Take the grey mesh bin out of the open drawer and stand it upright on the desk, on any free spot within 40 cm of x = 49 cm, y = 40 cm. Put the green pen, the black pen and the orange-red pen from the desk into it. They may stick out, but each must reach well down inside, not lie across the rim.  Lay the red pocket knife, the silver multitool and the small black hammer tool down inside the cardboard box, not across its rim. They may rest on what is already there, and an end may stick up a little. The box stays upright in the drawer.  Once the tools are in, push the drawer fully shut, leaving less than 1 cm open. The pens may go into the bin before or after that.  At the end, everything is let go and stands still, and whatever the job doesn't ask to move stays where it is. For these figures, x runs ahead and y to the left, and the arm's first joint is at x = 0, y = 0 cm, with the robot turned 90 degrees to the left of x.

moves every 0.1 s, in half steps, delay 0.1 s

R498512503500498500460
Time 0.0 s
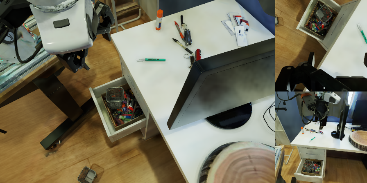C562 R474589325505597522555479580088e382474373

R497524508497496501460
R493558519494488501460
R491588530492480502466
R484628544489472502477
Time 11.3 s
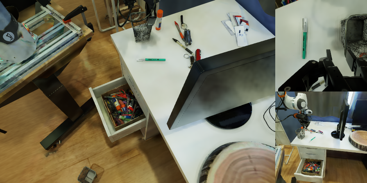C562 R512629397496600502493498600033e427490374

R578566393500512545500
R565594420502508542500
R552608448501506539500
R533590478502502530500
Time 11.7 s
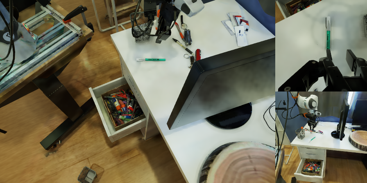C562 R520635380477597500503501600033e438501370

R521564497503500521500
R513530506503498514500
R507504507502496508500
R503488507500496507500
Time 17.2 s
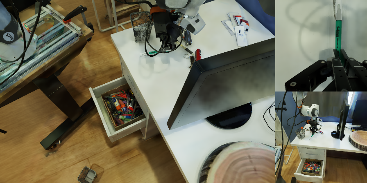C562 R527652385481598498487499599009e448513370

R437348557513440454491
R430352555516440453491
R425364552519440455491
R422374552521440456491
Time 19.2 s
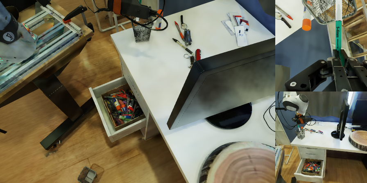C562 R503611421521572566405499532009e413488346

R513476501503496495491
R512478500502496497491
R509480501
R506486499
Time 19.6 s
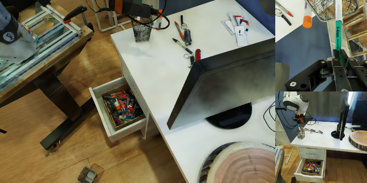C562 R505610421521571567405499530009e413488345

R500492496
R498498496
R497502498
R496502500
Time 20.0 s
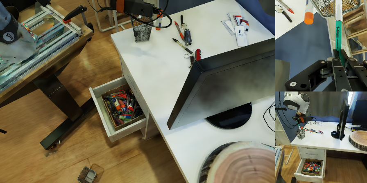C562 R506608421521570568404500529009e412488345

R496502500
R496504500
R496504500
R496504500
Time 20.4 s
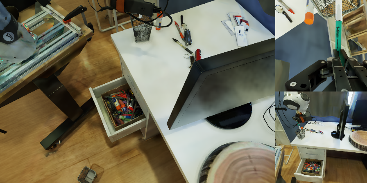C562 R505608421521571568404500529009e412487346

R497504501
hold
hold
hold
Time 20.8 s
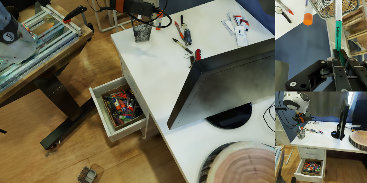C562 R505609421520571567404500529009e412487346

hold
R504510498
R504520498
R504546493
R506568494
R507586500
R507596507505498496491
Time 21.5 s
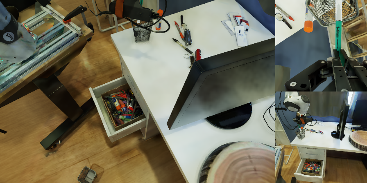C562 R504614419520572566405499530009e415489345

R510602511505496496491
R513608513508496495492
R515600514508498495491
R515592517507498497492
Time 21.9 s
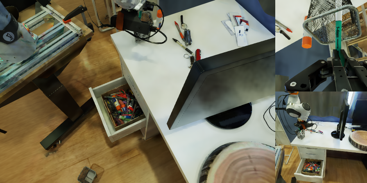C562 R504627418520573566405499530009e423498338

R514572516505498496492
R514558516
R512540515
R509528513
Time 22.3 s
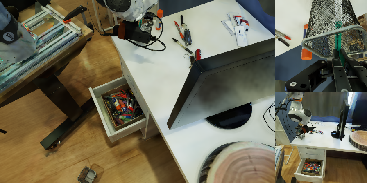C562 R504635418520571568405498530009e429507333

R507522512
R505520508
R504520509498496496515
R502522508498496496516
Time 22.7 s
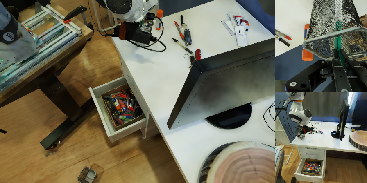C562 R505636419520570568405498530009e430509332

R502520508499498497515
R501514506500500500505
R501508503
hold
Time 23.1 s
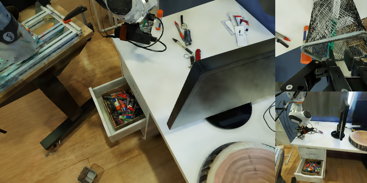C562 R505639420520571568404499529025e432511332

hold
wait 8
R498484499
R498472499
R503442499494494501500
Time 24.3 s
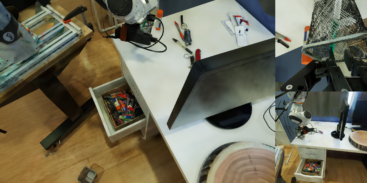C562 R506639420521571568404500529025e432511332

R504416500493490503500
R526414500484482506500
R548422500477476509500
R591452503470472510500
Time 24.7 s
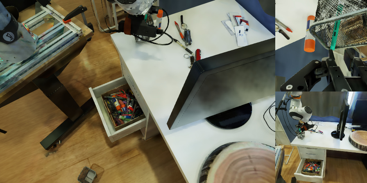C562 R509630420517572567403501523025e430503339

R627478509466468509500
R657508517465468506500
R674534521467468507500
R669570517470468507500
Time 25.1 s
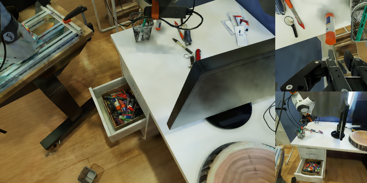C562 R526624422505584554400503505025e435500357

R661602515471466508500
R626626507476472508500
R595638503479476508500
R559622500486484508500
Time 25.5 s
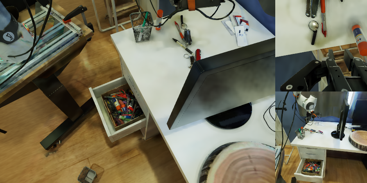C562 R547631424498592539401504486025e448514368

R534598498491490506500
R518566495496496507500
R507542493496498507500
R501530491498500506500
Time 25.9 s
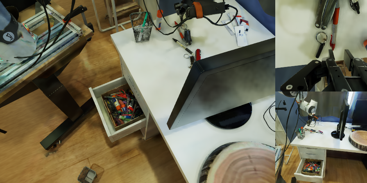C562 R553642425495594534402503480025e454526372

R495526492498500506500
R493528493498500506500
R490532494499500509500
R492530495498500506500
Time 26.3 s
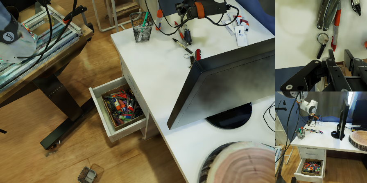C562 R554642424495594534402502479025e455527372

R497522498
R500512500
hold
R502494501
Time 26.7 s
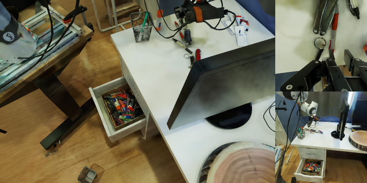C562 R553646424493594533402500479025e456529373

R500494500
R498496499
R496498500
R496498500
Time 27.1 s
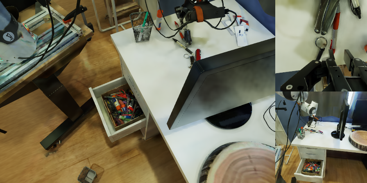C562 R554646424493594533402500479025e456530373

R496498500
R496498500
R496498500
R496498500
R492520502
R490540505
R490568505
R496588507
R503590507
R510584506
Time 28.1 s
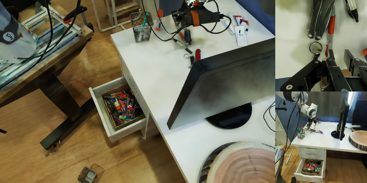C562 R550653424490594532402497479025e457533373

R517564506503502495500
R523546505504502493500
R526530504503500492500
R523526505503500492500
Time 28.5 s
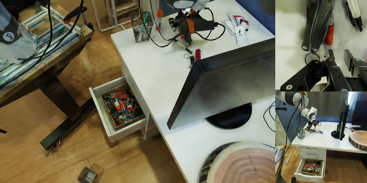C562 R549661425490594533402497480024e458538374

R520526506502500494500
R518526505502500494500
R518526505502500494500
R517526504502500494500
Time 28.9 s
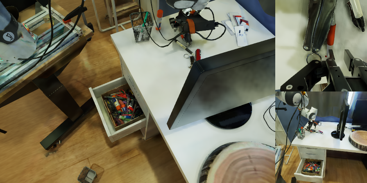C562 R550661425490594533402497480024e458538374

R517526504503500495500
R515526502
R512526503503500495476
R511526502503500495476
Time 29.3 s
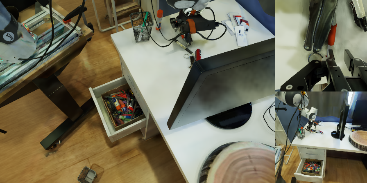C562 R551661425491594533402498480022e458539374

R506526502502500497480
R500526500501498498490
R491524499
R489524498
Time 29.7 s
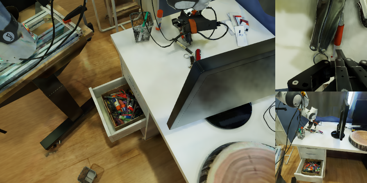C562 R553661425494594533402500481000e459540374

R489524498
R489524498
R489524498
R489524498
R489524498
R489524498
R489524498
R489524498
R489524498
R489508498
R489492498
R488490500
R489486502
R487486501502498501524
R487486501502498501524
R487486501502498501520
R487488501502498501510
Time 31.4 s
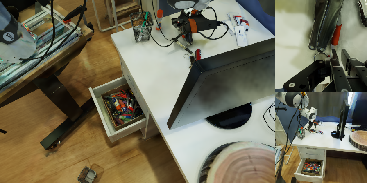C562 R553661426494594533402500481019e458540374

R490486501
R491484499
R491484499
R493484500
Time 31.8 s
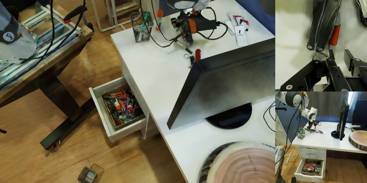C562 R552662426493594533402500480025e458539374

R496486500
R500488500
R503492499
R503496499
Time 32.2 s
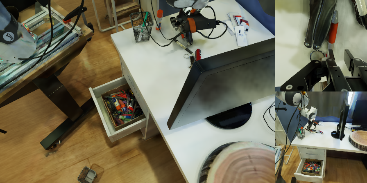C562 R551660425493594533402500480025e458537374

hold
R502502504
R502502504
R502502504
R503502502
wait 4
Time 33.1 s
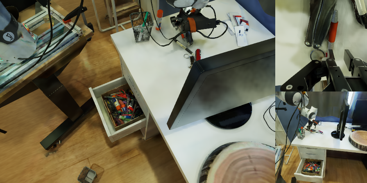C562 R551659426493594534402500480025e458537373

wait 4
R507504507500502500500
R513506513500506500500
R513510513
R511514512
R510518506
R510522504
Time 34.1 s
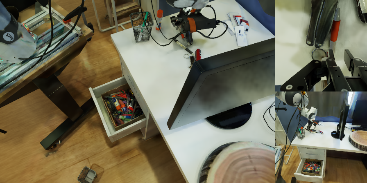C562 R552660427493594535402500481025e458538374

R510522499
R508522498
R508520498
R507520497
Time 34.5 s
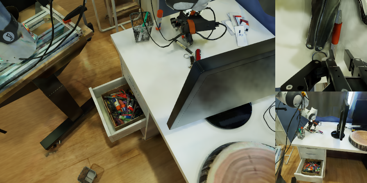C562 R552662427494593535402500481025e459540374

R508516498
R508510498
R508506498
R508504498
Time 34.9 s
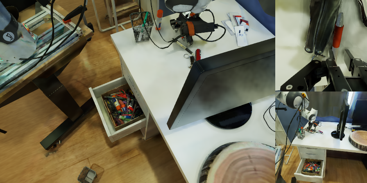C562 R552664427493593536402500482025e459541374

R508506498
R506506499
R503504499
R501504498
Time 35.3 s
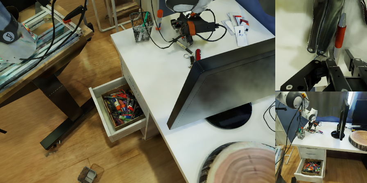C562 R553664427494593535402501482025e459542374

R499504497
R498504499
R497504498
R497504498
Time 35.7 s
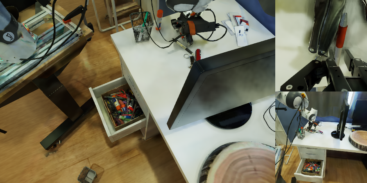C562 R554664427494594535402501483025e459542375

R497504498
R497504498
R497504498
R497504498
R497504498
R497504498499498502476
R497504498499498502476
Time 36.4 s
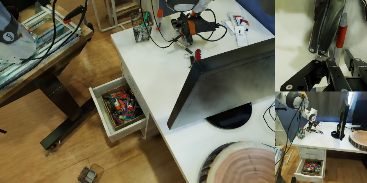C562 R553664427494594534402500483022e459542375

R499504497498500499480
R498498499498500499490
R498498499500500500490
R498498499500500500490
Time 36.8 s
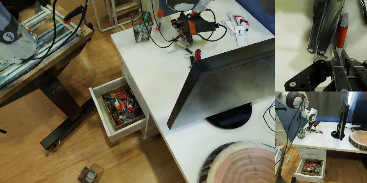C562 R553664427493594534402499482010e459542375

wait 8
R498486499
R498472499
R498440499
R498406499
R497354498494498498490
R491314499487494499490
R475290494467484493490
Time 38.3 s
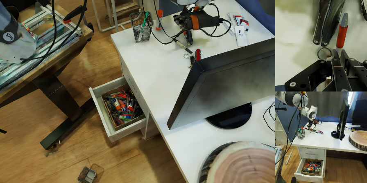C562 R555655426494594532402500482010e457536376

R459282490448476488490
R425304481434472484490
R398326471429472481490
R359366453430472477490
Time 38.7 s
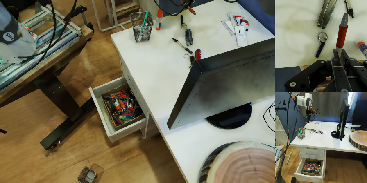C562 R553627426499600508405501470010e449517382

R332394436429472474490
R307418423433470472490
R296430422438470468490
R311456436446470466490
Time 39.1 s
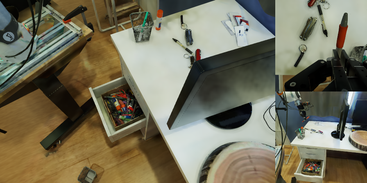C562 R535612419513594470410498456010e432496389

R328476450452470464490
R369506471461474468490
R405528489469476473490
R442532499480484480490
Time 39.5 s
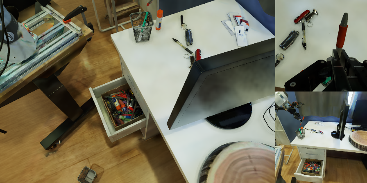C562 R513611412534578448418499443010e416485391

R468528501485488486490
R487510501491494492490
R498500503496498495490
R500494504
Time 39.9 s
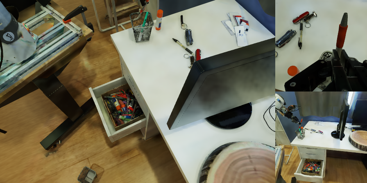C562 R507616411542572445421499438010e415485393

R500490507
R500490507
R499490509
R500490507
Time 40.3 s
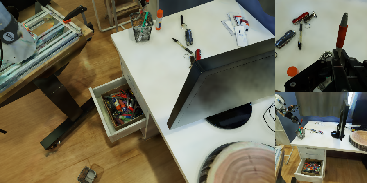C562 R508616411543571445421500439010e415485393

R498490506
R500492504
R499494502
R498496499
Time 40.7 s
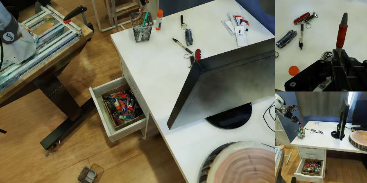C562 R508615412543571444421500438010e415485393

hold
hold
hold
hold
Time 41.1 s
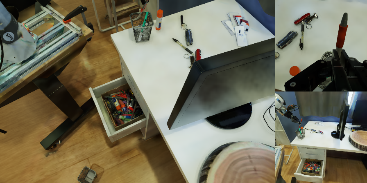C562 R508615412544571444421500438010e415485393

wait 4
R499510497
R499520497
R501548498
R501576498
R503602502
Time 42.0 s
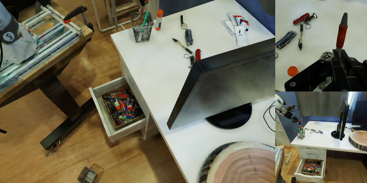C562 R507617411544570444421500438010e416486394

R504618505
R509614508
R517602511
R521580511
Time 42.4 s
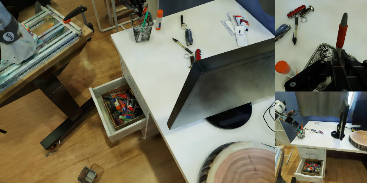C562 R505630410544569443421499438010e422491397

R523562512
R520542513
R519530512
R517522511
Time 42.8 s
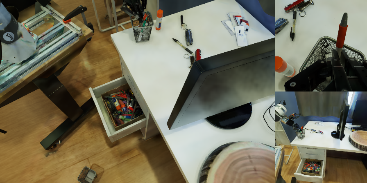C562 R505636410543570443421499439010e427495398

R515518510
R515518510504498500514
R514520509504498500514
R512518508502498501514
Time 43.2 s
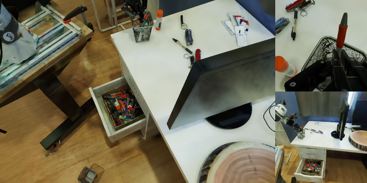C562 R506637411544570444421500438015e428495399

R507514504
R504508505
R501502506
R500498504
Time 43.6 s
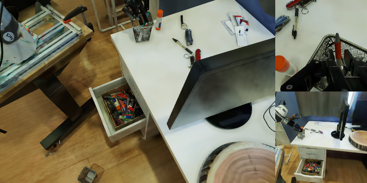C562 R508639411543571444421500438024e429497399

R499496502
R498496499
R498496496
R498496496
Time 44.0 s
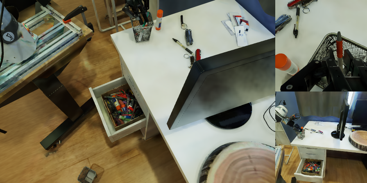C562 R508639412544571445422500438024e429497400

R498496496
R497496498
R497496498
R497496498
R497484498
R497472498
R502442497505500503500
R503416495507500507500
R523416491513500513505
R542424486519498519505
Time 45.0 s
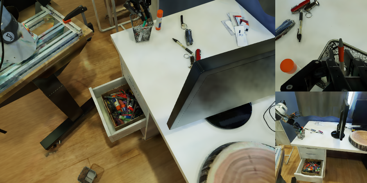C562 R510633412544571446421501438025e427494398

R567456481522498521500
R588484478522496521500
R586508484519496519500
R578524493515496517500
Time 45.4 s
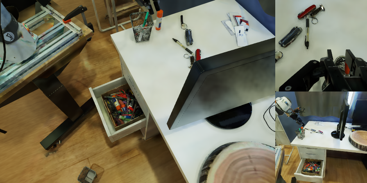C562 R520624409539579453422502438029e424491392

R581540499514498519500
R589550502516496520500
R609570500522496521500
R625586497527496524500
